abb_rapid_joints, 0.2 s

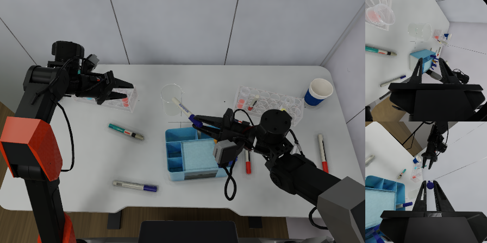R joints 30 96 -49 -40 37 -59, 299 -35 274, 36 93 -9, 53 -12 84, 15. L joints -5 127 -126 61 -46 -37, 424 167 214, 29 -73 -61, 19 -58 79, 38. Camera 5 -5 853, 45 1 -89, 1 -100 -1
T_ROB_R: MoveAbsJ [30.1,95.7,-48.7,-39.8,37.4,-59.4], vmax, fine, tool0;
T_ROB_R: g_MoveTo 14.6;
T_ROB_L: MoveAbsJ [-5.4,126.8,-126.0,60.8,-46.2,-36.8], vmax, fine, tool0;
T_ROB_L: g_MoveTo 38.3;

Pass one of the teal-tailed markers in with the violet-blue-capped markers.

T_ROB_R: MoveAbsJ [31.6,91.8,-48.9,-34.3,33.0,-56.0], vmax, fine, tool0;
T_ROB_R: g_MoveTo 0.0;
T_ROB_L: MoveAbsJ [-2.8,128.9,-130.8,63.2,-42.7,-31.3], vmax, fine, tool0;
